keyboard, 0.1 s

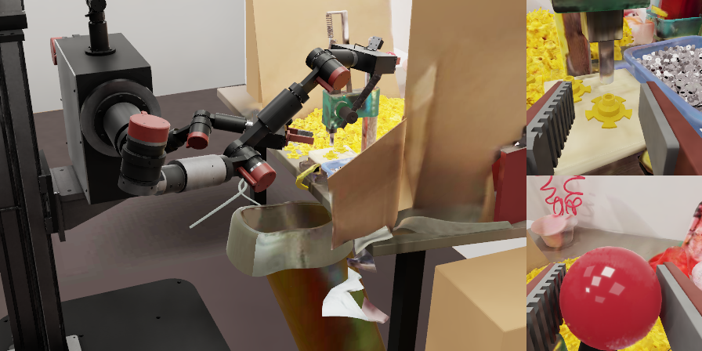R 322 546 1809, 69 21 70, 71 1 -70, 38. L 123 773 1831, 98 19 0, 0 0 -100, 32. Base. Camera 876, 0 44 90, 100 0 0

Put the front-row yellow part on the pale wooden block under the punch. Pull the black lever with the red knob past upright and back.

R> a1 w1 x7
